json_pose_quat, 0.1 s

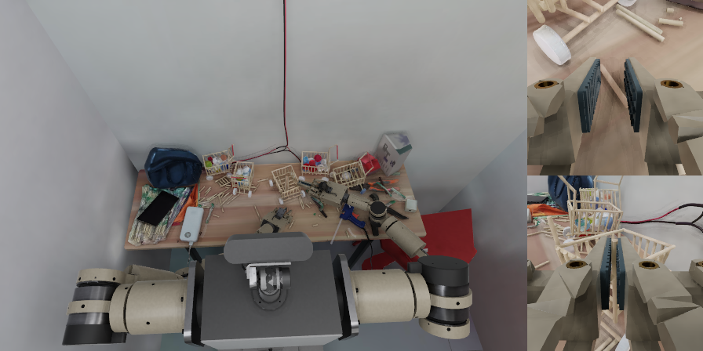R 504 -157 134, 52 82 -24, 85 -52 7, 3. L 432 -96 27, 63 -43 -64, -56 -83 0, 17. Camera -147 7 1267, 52 -1 -85, -4 -100 -2
{"right": {"position": [0.504, -0.157, 0.134], "rotation": [0.276, -0.677, -0.403, -0.550], "gripper": 0.003}, "left": {"position": [0.432, -0.096, 0.027], "rotation": [0.125, 0.865, -0.268, 0.405], "gripper": 0.017}}

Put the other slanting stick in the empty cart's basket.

{"right": {"gripper": 0.002}, "left": {"position": [0.434, -0.097, 0.025], "rotation": [0.125, 0.865, -0.267, 0.405], "gripper": 0.018}}
